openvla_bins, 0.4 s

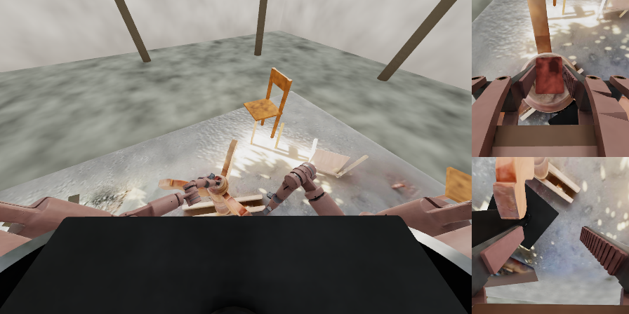R 194 277 720, 0 59 81, 78 -50 37, 81. L -140 166 957, 27 8 96, 87 41 -28, 43. Base. Camera 1657, 0 -59 -81

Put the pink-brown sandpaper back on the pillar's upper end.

128 128 128 128 128 128 255 128 128 129 128 128 128 116 128 128 128
